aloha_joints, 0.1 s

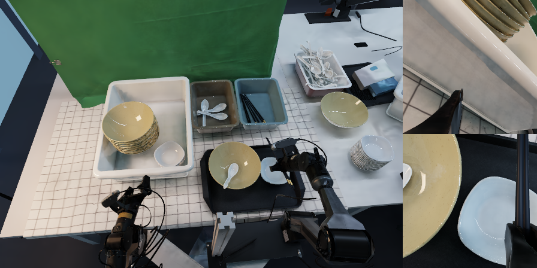R joints -8 60 -32 14 44 -25, 222 -290 124, 41 10 -91, 23 -97 -1, 11. L joints -1 -3 2 -13 23 -28, 175 275 138, 94 -12 -31, 12 -74 66, 100. Camera -159 42 990, 54 -3 -84, -7 -100 -2
[-0.016, -0.047, 0.028, -0.228, 0.403, -0.483, 1.00, -0.144, 1.040, -0.563, 0.242, 0.767, -0.439, 0.11]

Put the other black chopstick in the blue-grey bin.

[-0.016, -0.047, 0.028, -0.228, 0.403, -0.483, 1.00, -0.147, 1.033, -0.569, 0.245, 0.771, -0.431, 0.00]
